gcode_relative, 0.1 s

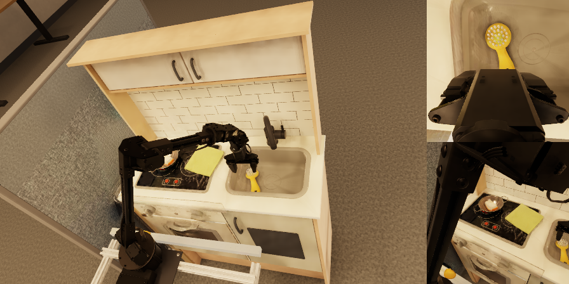R 312 -204 31, -2 2 -100, 8 -100 -2, 54. Camera -202 -499 766, 59 41 -70, 26 -91 -31

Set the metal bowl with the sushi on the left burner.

G91 G1 X1.8 Y12.8 Z6.1 A0.0 B0.2 C-2.4 S56.0
